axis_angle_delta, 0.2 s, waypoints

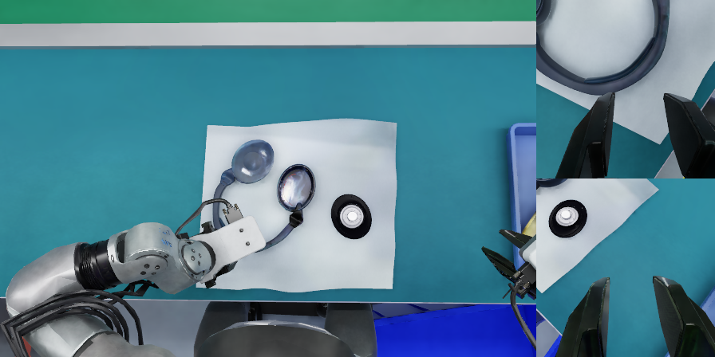R 171 -295 160, 50 49 -71, 69 -72 -1, 29. L 146 96 80, 11 -26 -96, -89 -46 2, 35. Camera 171 13 829, 12 3 -99, 4 -100 -2

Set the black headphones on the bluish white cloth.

right position: 0.0 0.0 0.0; rotation: -0.25 -0.81 -0.53 0.1; gripper: 3.0
left position: 0.7 7.0 2.8; rotation: -0.58 -0.48 0.66 12.9; gripper: 3.6
